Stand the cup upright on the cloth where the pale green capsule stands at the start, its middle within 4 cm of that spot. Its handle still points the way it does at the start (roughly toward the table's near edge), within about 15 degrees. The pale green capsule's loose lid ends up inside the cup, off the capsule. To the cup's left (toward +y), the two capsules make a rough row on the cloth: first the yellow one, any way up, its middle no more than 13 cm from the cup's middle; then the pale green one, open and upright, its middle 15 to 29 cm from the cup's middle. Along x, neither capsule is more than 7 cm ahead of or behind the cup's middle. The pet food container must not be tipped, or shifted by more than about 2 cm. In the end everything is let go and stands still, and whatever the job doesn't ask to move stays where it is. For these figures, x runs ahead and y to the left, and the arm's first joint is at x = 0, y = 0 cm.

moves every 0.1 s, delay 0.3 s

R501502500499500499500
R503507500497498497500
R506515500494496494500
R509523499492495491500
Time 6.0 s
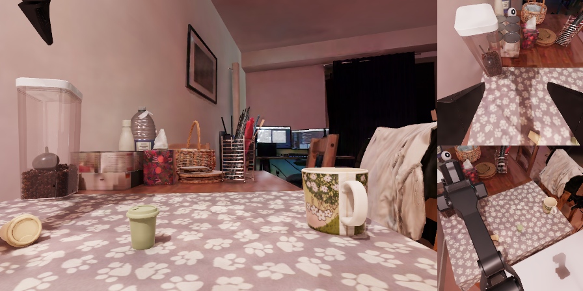C500 R421456349502565576600499498087

R512530498489493488500
R514534496487491487500
R516539494485489486500
R517541491483487486500
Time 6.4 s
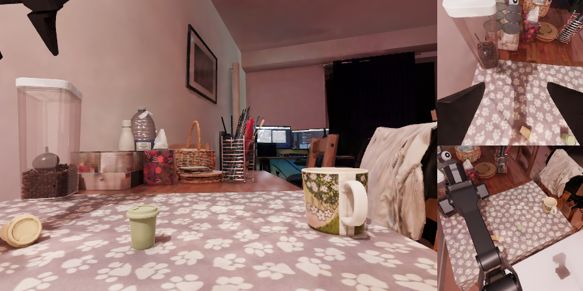C500 R424463349504571570599490505087

R518543488481485487500
R518543485481483488500
R517543481480482490500
R516542478480481491500
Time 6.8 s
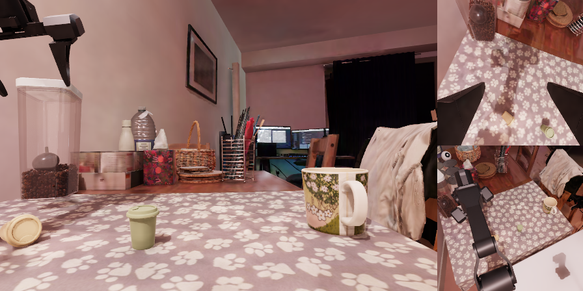C500 R431479345507584553594476526087

R514539477480481494500
R512537476481481496500
R510532475483481498500
R508529475484482500500
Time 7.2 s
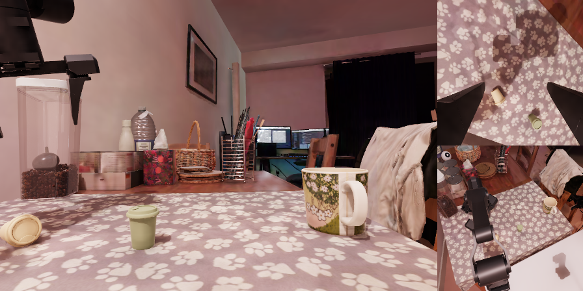C500 R437495336507595530580476555087

R506524477486484501500
R504520480488486502500
R503515483491489502500
R502511488493492502500
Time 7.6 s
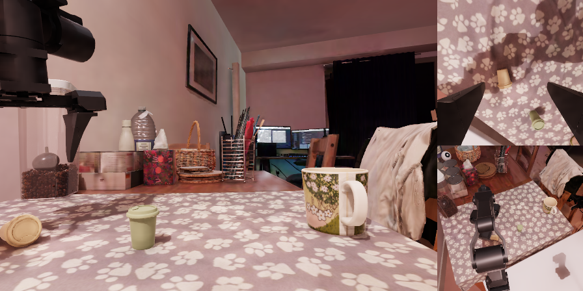C500 R441507326503600509562491578087

R501507492496496501500
R500503497
hold
hold
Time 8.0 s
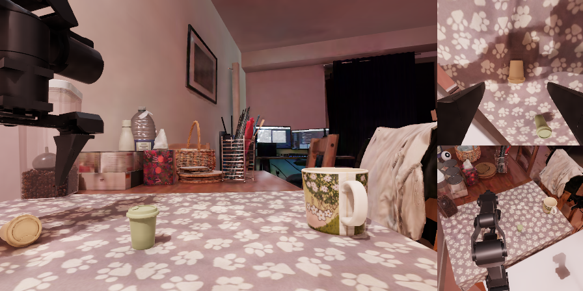C500 R442513320499600497551503586087

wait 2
R500504502500500500495
R499509504500500500495
R498512505500501500492
R498512505500501500492
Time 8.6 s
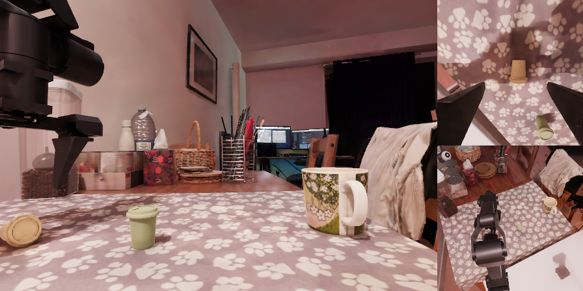C500 R442514319499600497550503586081

R498512504500501500492
R499512503500501500492
R499513502500501500495
R500513501499500500492
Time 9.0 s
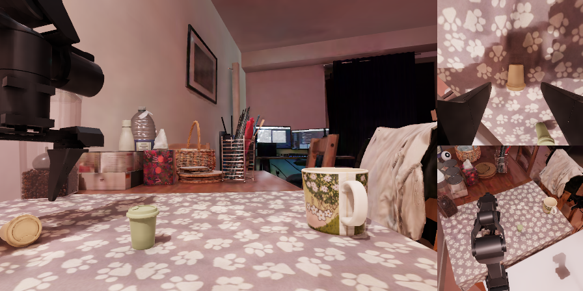C500 R441518321499600497551503586069

R500513501500500500492
R499513500500500500495
R499508500
R500506499
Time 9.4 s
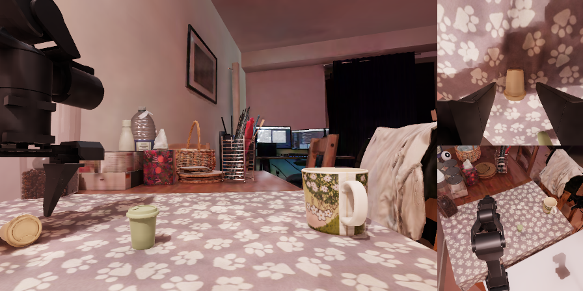C500 R441524322499600496552504586047

R500506501500500500505
R500506500500500500492
R500502500500500500492
R500501499499501500492
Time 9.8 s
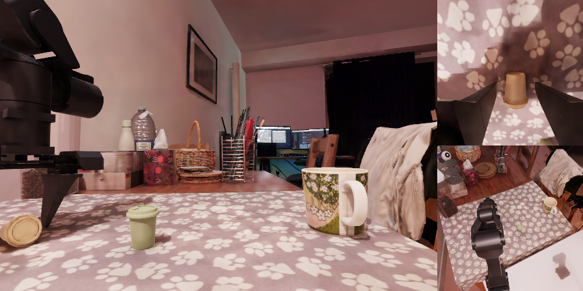C500 R441526322499600497551503586050

R500500500500500500492
R500500500500500500492
R500500500500500500492
R500500500500500500492
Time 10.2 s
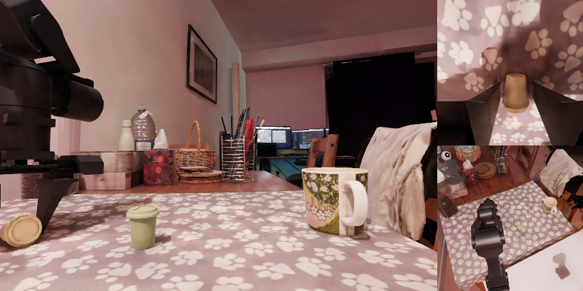C500 R441527322499600496552504586034

R500499500500500500492
R500500500500500500492
R500500500500500500495
R500500500500500500506
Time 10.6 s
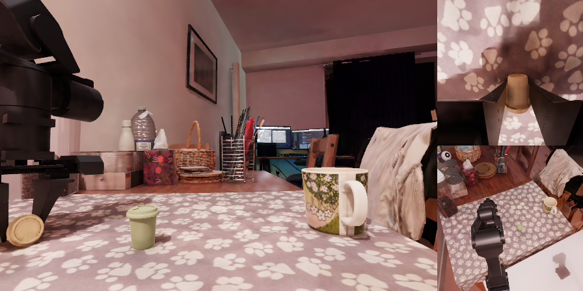C500 R441527322499600496552504585026

R503492499
R506483499500502500500
R511481498500505500500
R515485496500507500500
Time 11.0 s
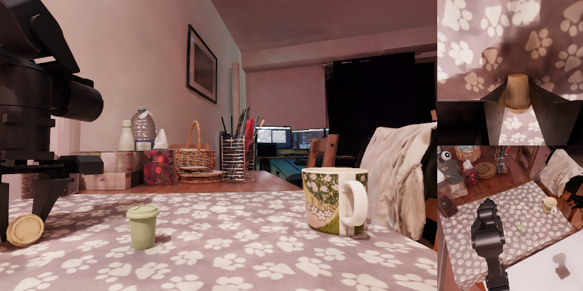C500 R441527322499600497552503585025

R511492498500505500500
R503497500
hold
hold
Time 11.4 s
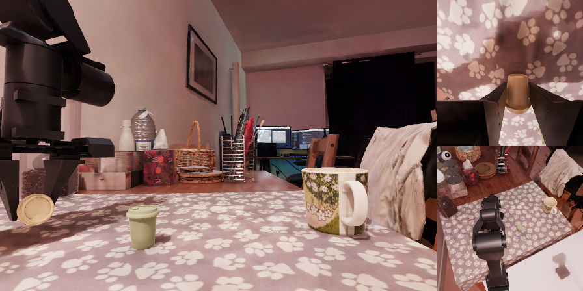C500 R445521321499600496557504582025

R507503499500506500500
R520509496500520500500
R530512493500532500500
R526511493500528500500
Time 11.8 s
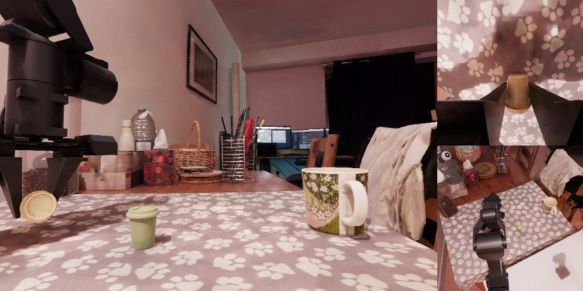C500 R446520320499600496558504581025

R513505496500513500500
R503501499
hold
hold
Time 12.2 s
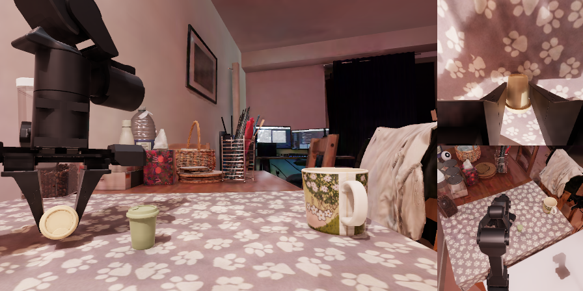C500 R455524318498600496583504556025

hold
R499504500
R500508500
R500508500
R500506501
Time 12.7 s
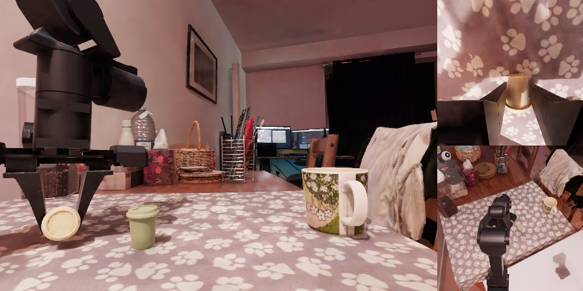C500 R455525318498600496583504556025

R500504500500500500524
R500501500500500500524
R500500500500500500514
hold
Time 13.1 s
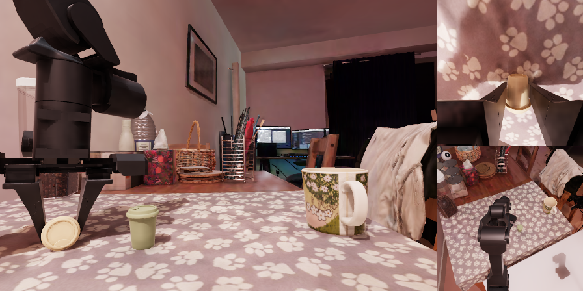C500 R455527318498600496583504556034

hold
hold
hold
R500492500
